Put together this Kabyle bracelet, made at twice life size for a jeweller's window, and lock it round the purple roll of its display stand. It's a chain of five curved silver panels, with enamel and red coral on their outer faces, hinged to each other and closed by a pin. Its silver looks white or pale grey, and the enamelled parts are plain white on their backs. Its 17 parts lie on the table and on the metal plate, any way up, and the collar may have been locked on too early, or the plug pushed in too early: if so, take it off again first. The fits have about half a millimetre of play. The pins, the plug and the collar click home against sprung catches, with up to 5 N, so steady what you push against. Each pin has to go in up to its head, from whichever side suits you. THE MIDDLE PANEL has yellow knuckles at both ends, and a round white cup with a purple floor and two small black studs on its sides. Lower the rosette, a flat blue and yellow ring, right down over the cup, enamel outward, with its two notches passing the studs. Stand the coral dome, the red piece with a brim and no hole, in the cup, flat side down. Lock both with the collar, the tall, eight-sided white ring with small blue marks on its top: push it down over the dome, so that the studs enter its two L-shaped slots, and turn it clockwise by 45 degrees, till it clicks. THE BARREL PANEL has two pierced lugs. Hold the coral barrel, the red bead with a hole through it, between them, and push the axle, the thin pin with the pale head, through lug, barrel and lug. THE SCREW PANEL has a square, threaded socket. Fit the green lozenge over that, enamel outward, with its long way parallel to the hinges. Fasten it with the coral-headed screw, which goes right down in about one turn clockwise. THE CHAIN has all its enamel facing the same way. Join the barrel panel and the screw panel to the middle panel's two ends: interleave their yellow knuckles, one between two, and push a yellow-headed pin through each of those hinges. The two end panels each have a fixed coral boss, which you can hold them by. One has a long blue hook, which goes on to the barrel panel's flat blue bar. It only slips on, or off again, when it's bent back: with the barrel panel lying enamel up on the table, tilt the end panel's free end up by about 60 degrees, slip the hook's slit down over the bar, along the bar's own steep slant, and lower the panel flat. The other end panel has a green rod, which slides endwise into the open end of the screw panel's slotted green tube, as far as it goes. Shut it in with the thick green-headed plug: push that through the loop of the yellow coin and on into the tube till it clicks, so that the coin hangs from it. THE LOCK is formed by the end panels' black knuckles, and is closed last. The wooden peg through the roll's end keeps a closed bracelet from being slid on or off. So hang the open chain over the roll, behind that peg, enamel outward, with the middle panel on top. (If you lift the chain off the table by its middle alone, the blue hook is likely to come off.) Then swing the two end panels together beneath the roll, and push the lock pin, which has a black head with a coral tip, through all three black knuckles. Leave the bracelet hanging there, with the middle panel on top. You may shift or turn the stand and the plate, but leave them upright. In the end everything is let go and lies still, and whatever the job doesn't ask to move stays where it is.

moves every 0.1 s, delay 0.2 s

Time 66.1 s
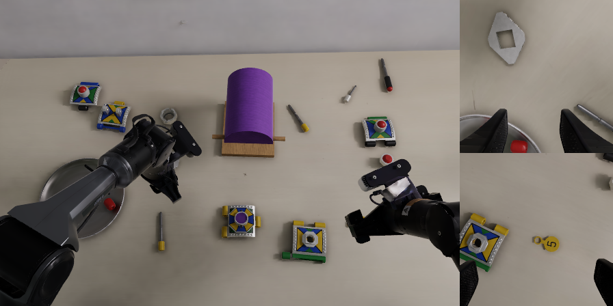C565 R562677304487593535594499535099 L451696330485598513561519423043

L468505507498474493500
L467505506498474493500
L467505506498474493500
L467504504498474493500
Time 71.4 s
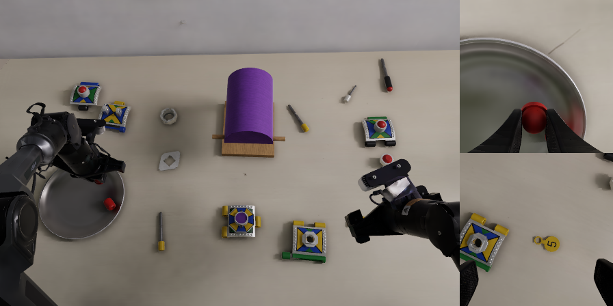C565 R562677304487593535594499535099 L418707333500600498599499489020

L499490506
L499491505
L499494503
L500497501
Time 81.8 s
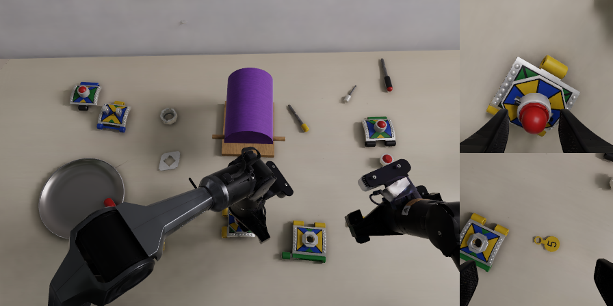C565 R562677304487593535594499535099 L500706308493600497548501412042

hold
L501485501502500497500
L502472501504500494500
L504460501505500491500
L505454502506500489500
L504467501504501492500
L502481500502500495500
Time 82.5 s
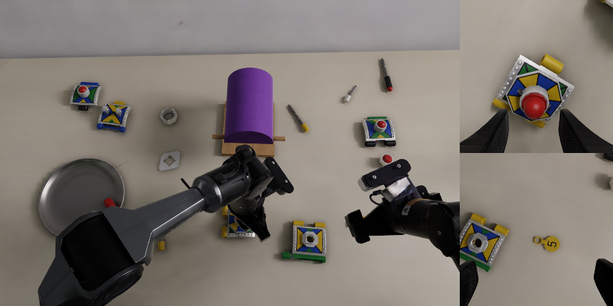C565 R562677304487593535594499535099 L501697309500600502548502412042

L501492498
L501495497
L501495497
L501494498
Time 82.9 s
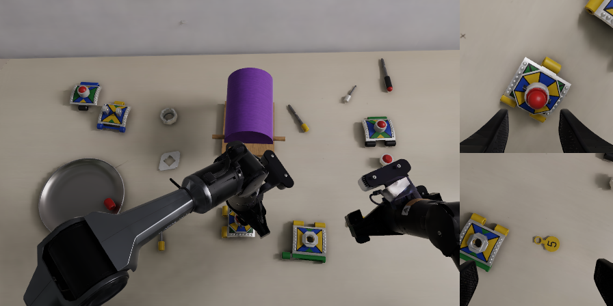C565 R562677304487593535594499535099 L501694310502600504548502412042

L501495499
L501497499
hold
hold
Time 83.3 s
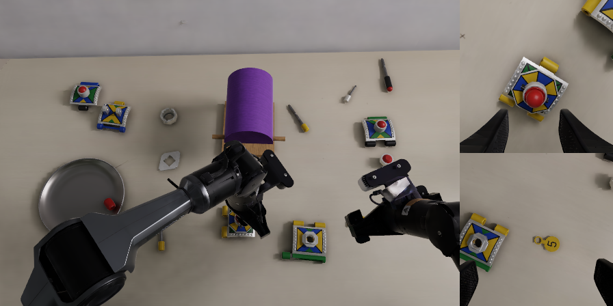C565 R562677304487593535594499535099 L502693309504600504548501412042

hold
L487490498505503499520
L474481496511505497520
L463478496515508497510
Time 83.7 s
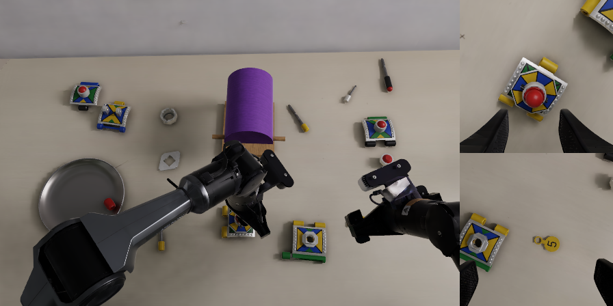C565 R562677304487593535594499535099 L501692308504600504548501412051

L461480501518510497500
L472487504514508498500
L475494511513511503500
L475497518513514507500
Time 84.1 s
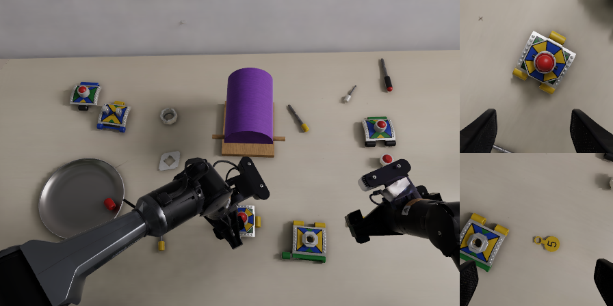C565 R562677304487593535594499535099 L489685306509598517540512409061

L475501525513518511500
L477503529513519514500
L480505532511519515500
L481507533509519517500
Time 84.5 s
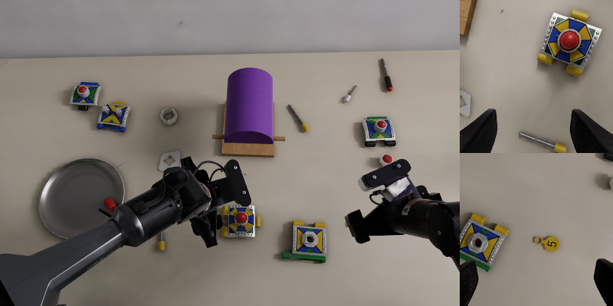C565 R562677304487593535594499535099 L481685311504596528523526406061

L482510532507519518500
L483510533507519519500
L485507534507519518500
L486505534506519518500
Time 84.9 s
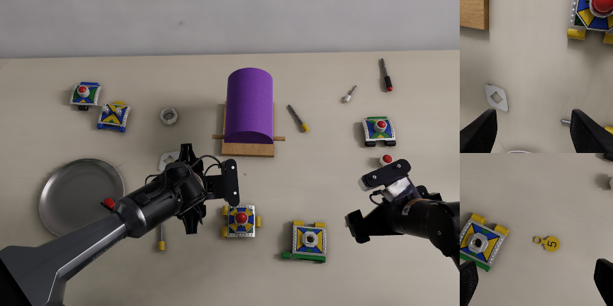C565 R562677304487593535594499535099 L474687320493593535498535406061

L486504534505518518500
L486504533505518519500
L485504533504518519500
L485504532503519520500
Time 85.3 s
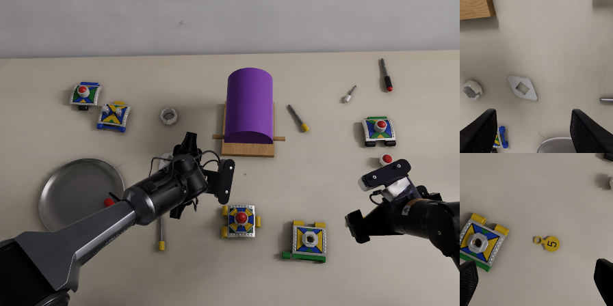C565 R562677304487593535594499535099 L468688329483589542473537411061

L485504532503519520500
L486504531502519520500
L487505532501518520500
L488505533501518520500
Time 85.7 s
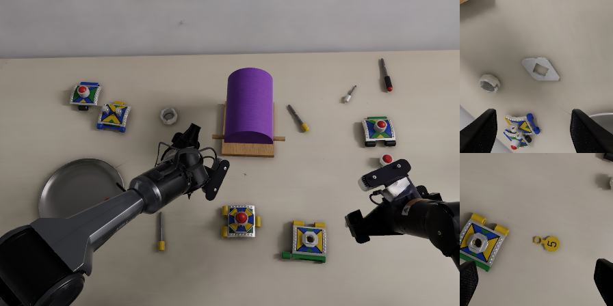C565 R562677304487593535594499535099 L462690338474584548449530419061

L489507536500518520500
L491509539500518520500
L495513544500516517500
L499516546500515515500
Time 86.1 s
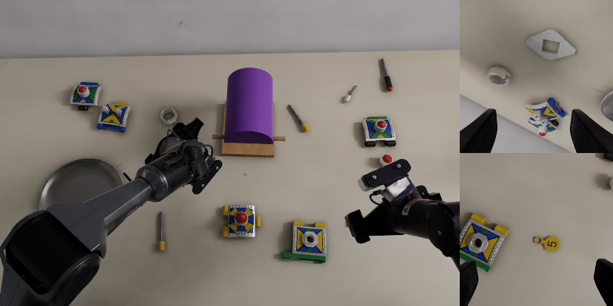C565 R562677304487593535594499535099 L458692348466578552430517430061

L502517544500513512500
L503512530501509508500
L502512525501507506500
L502512523501506505500
